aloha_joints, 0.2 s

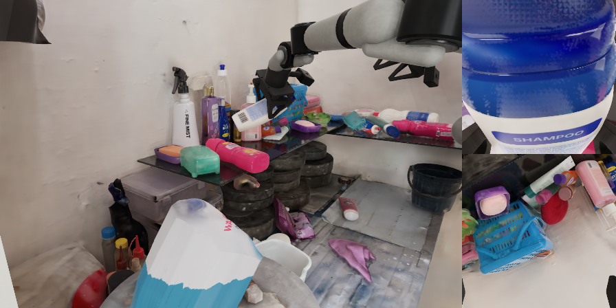R joints 34 89 126 -141 31 -21 -90, 300 -178 512, 79 2 -61, 26 89 38, 89. L joints -99 48 -77 -93 17 7 -51, 531 79 421, 45 -32 -84, -76 36 -54, 62. Camera 62 841 574, 58 -75 -31, -79 -61 0
[-1.726, 0.830, -1.339, -1.620, 0.293, 0.115, -0.898, 0.68, 0.591, 1.553, 2.199, -2.462, 0.541, -0.358, -1.577, 0.99]

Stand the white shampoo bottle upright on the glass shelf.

[-1.736, 0.803, -1.306, -1.653, 0.616, 0.541, -0.799, 0.51, 0.591, 1.553, 2.199, -2.462, 0.541, -0.358, -1.577, 0.99]
